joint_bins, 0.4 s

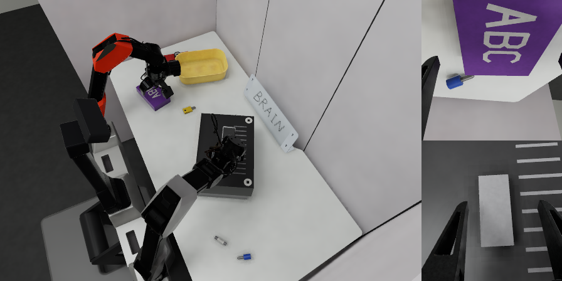R joints 21 109 -79 13 26 -21, 405 -104 174, 43 69 -58, 84 -54 -2, 55. L joints -5 113 -78 62 21 63, 284 368 70, -10 32 -94, -95 -30 0, 102. Camera 107 -571 1157, 23 45 -86, 90 -45 0

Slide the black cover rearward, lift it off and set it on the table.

131 134 137 110 126 130 138 125 128 139 117 129 132 255
